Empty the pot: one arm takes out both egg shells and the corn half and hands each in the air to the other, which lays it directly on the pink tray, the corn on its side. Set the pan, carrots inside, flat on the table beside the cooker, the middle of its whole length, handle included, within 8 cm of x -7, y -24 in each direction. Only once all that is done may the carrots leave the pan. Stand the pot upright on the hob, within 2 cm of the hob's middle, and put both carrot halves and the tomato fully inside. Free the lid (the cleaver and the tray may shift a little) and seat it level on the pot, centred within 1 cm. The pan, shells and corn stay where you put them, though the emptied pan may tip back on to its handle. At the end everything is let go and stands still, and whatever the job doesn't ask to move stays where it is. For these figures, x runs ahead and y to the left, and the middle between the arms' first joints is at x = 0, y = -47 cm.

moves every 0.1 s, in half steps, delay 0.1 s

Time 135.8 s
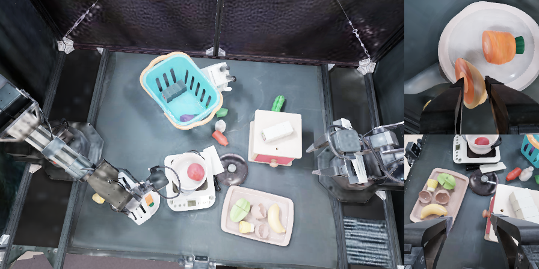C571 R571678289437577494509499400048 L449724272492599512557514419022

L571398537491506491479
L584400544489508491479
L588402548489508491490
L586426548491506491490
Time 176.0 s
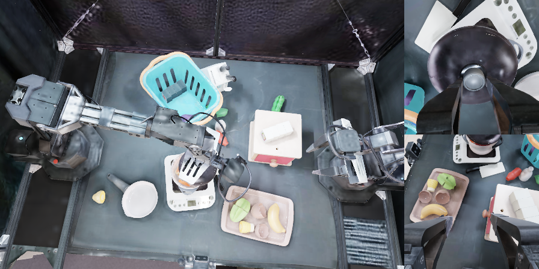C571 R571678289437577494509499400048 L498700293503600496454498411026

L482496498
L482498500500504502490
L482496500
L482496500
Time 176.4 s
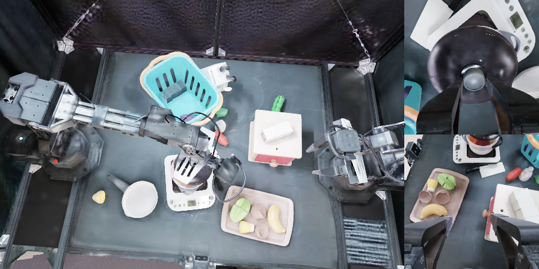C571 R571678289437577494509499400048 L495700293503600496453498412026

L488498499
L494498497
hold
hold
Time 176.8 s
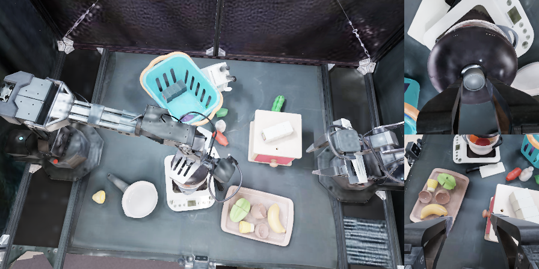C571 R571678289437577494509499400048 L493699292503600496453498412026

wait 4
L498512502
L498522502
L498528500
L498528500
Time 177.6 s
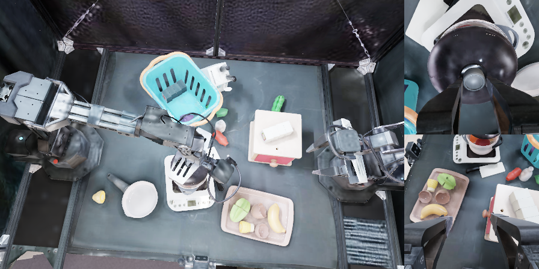C571 R571678289437577494509499400048 L493702292503600496453497412026

L498526500
L500526500
L500526500
L500528500
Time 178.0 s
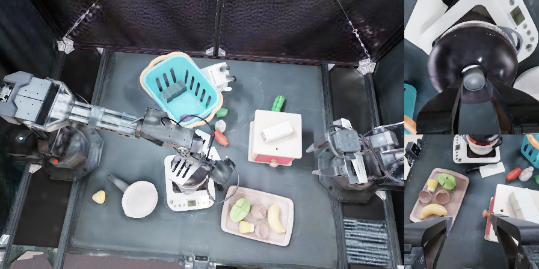C571 R571678289437577494509499400048 L493705292504600496453498412026

L500530500
L500530500
L500522498
L498518498
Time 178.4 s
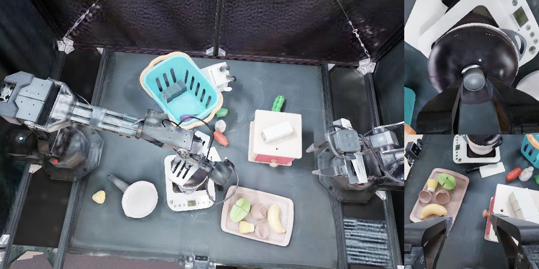C571 R571678289437577494509499400048 L493707293504600496453498412026

L498518500502500502517
L498518500502500502517
L498518500502500504514
L500512502
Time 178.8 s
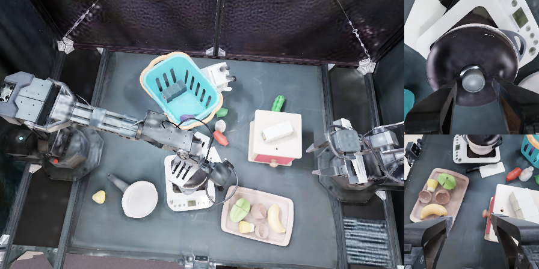C571 R571678289437577494509499400048 L492708292504600496452498412041

L502486502
L504458502
L498422502
L490398503
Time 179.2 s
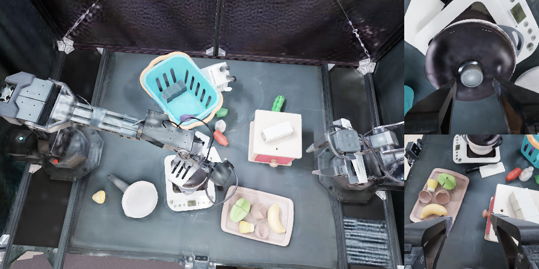C571 R571678289437577494509499400048 L491704292501600496452497412041

L463390505
L439392506
L437412504
L443432505
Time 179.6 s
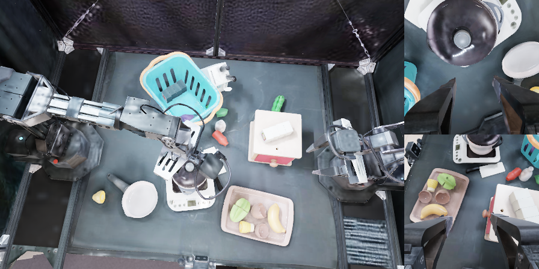C571 R571678289437577494509499400048 L483685293503600496451498413041

L466470503
L484490503
L496504502
L500506502
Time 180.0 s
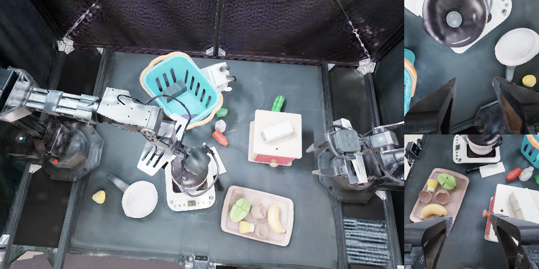C571 R571678289437577494509499400048 L478680293504600496451498413041

L500506500
L500506502
L500506502
L500504500
L500506500
L500506502
L502506500
L502506502
L500506502
L502506502
L502506502
L502506502
L502506502
L502506502
L502504502
L500504500
hold
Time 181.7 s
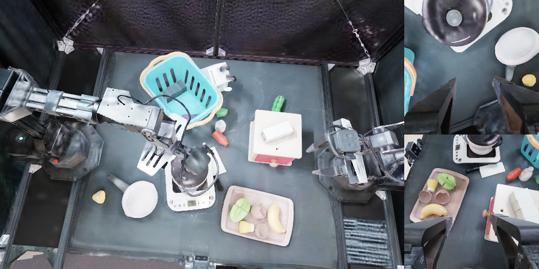C571 R571678289437577494509499400048 L478681294503600496452498412041

hold
hold
hold
hold
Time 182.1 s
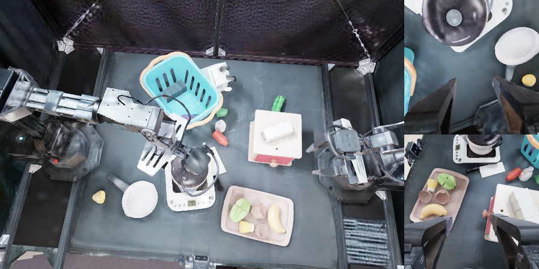C571 R571678289437577494509499400048 L478681294503600496452498412041

hold
hold
hold
hold
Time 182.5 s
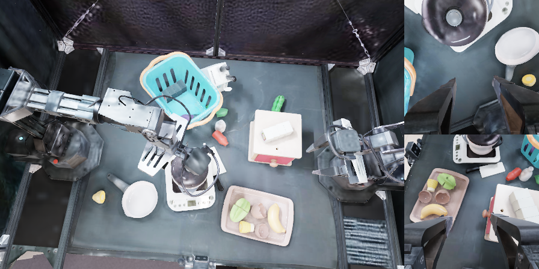C571 R571678289437577494509499400048 L478681294503600496452498412041

hold
hold
hold
hold
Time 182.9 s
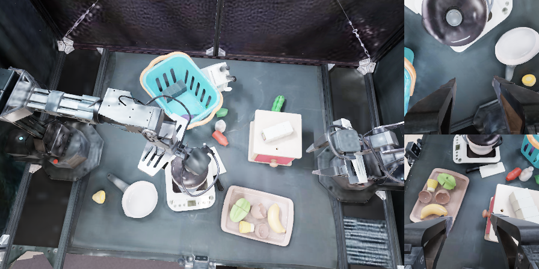C571 R571678289437577494509499400048 L478681294503600496452498412041

done
